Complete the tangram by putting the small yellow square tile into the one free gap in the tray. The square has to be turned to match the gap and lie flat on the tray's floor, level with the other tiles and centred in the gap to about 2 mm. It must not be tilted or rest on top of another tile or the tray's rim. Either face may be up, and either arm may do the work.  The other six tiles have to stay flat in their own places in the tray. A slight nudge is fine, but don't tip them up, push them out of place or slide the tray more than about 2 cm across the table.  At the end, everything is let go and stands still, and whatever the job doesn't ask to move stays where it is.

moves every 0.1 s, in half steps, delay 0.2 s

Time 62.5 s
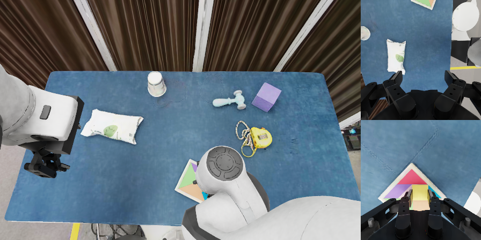C567 R523687272500600500533500405030e551532216 L440618284501600501494501400085e433536164

R499504502
R499504502
R499506502
hold
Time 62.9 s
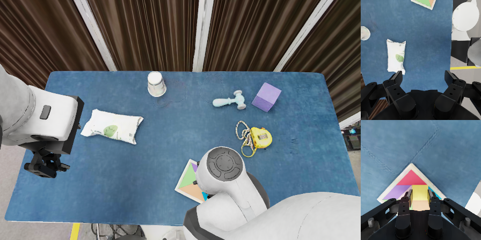C567 R523688272500600500533500405030e551532217 L440618284501600501494501400085e433536164

hold
hold
hold
R500498500500500500514
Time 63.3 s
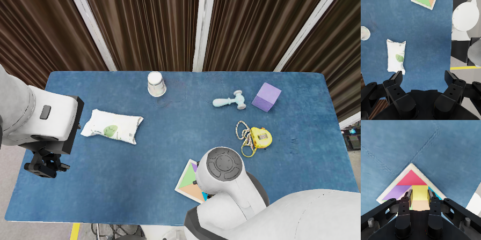C567 R523689272500600500533500405030e551532218 L440618284501600501494501400085e433536164

R500498500500500500513
R500462500500500500513
R500428500500500500507
R501394496
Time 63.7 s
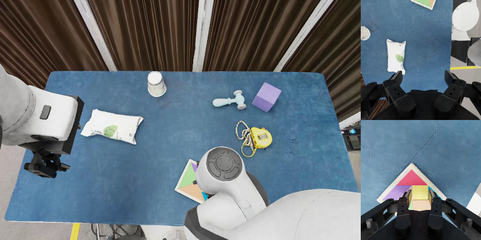C567 R522687273500600500532500405044e551531212 L440618284501600501494501400085e433536164

R501392492
R500440494
R501484496
R501512498
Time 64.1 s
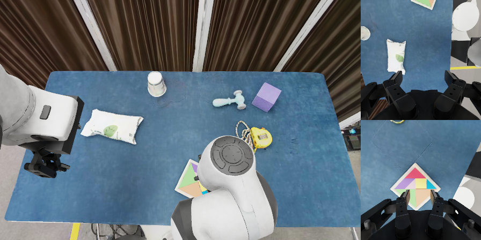C567 R522667273501600501533501405044e552528194 L440618284501600501494501400085e433536164

R501506503
R502494501
R501494498
R501496498
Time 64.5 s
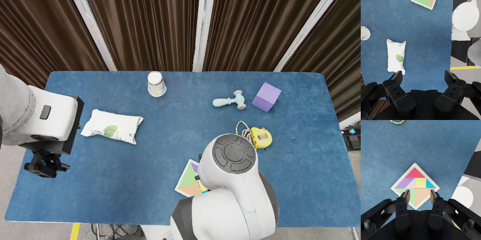C567 R522669273500600500532500405044e552528192 L440618284501600501494501400085e433536164

R501496498
hold
hold
hold
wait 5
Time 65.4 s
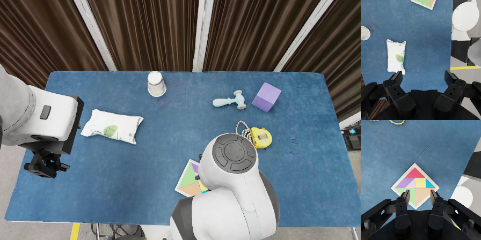C567 R523669272500600500533500405044e552528192 L440618284501600501494501400085e433536164

hold
hold
hold
hold
